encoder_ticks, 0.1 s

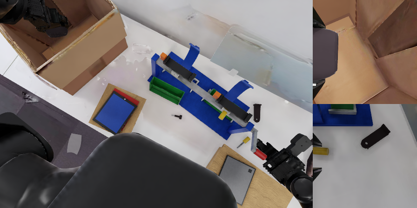R joints -24 -70 69 -93 -111 17 -21, 368 -372 78, 36 15 -92, -25 -94 -25, 34. L joints 55 101 20 -82 145 30 40, 374 597 233, 14 22 -96, 67 -74 -7, 77. Camera 159 20 966, 17 9 -98, 47 -88 0
1778,1255,2839,993,787,2240,1808,34,2671,3196,2272,1111,3696,2388,2503,77

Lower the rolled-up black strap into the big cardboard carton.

1734,1285,2831,1042,743,2334,1775,36,2777,3265,2273,1155,3734,2341,2421,67
